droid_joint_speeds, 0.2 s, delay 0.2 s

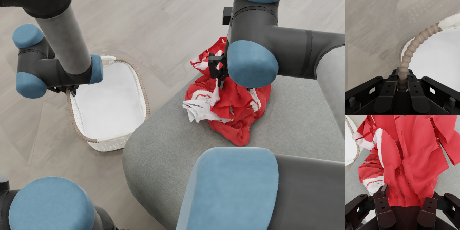R joints -146 -59 89 -121 -90 -4, 466 235 84, 0 0 -100, 62 -78 0, 51. L joints -130 -28 107 -170 -100 -1, 286 724 -262, 14 -12 -98, 76 -62 18, 7. Camera 10 -2 812, 36 34 -87, 69 -73 0

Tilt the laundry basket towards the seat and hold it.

[-0.03, -0.19, 0.15, -0.21, 0.07, -0.03, 0.86, 0.00, -0.16, 0.07, 0.08, 0.00, 0.00, 1.00]
